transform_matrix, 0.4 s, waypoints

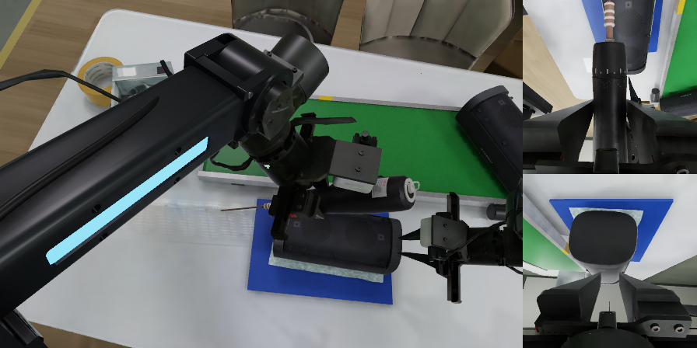R 318 -235 121, 10 74 -66, -99 8 -7, 24. L 321 -60 292, -15 -52 -84, 98 -20 -6, 36. Camera 141 3 760, 41 3 -91, 9 -100 0
right matrix: 0.004 -0.994 0.105 0.318 -0.669 0.076 0.740 -0.235 -0.743 -0.073 -0.665 0.121; gripper: 0.024
left matrix: 0.135 0.979 -0.155 0.321 0.833 -0.197 -0.516 -0.060 -0.536 -0.059 -0.842 0.292; gripper: 0.036

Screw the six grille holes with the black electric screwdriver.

right matrix: 0.050 -0.969 0.240 0.312 -0.784 0.111 0.611 -0.246 -0.619 -0.219 -0.754 0.115; gripper: 0.012
left matrix: 0.113 0.984 -0.134 0.321 0.936 -0.151 -0.318 -0.002 -0.333 -0.090 -0.939 0.261; gripper: 0.000
